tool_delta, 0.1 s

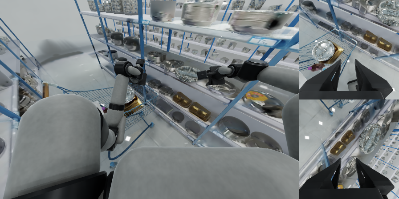R 360 341 494, -3 84 55, -4 -55 83, 40. L -53 359 524, 18 71 68, 96 0 -27, 37. Base. Camera 481, 0 71 70, 100 0 0

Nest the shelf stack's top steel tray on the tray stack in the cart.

R500500500500500500501 L500500500500500500499 B510499500
